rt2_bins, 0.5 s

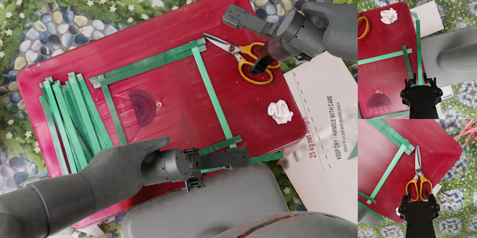R 418 -252 48, 17 13 -98, 63 -78 0, 47. L 224 -21 42, -6 -34 -94, -98 19 0, 25. Camera 164 55 1179, 16 -6 -98, -36 -93 0

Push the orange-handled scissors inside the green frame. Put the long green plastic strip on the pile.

0 128 128 128 128 128 128 90 127 126 125 127 127 126 162
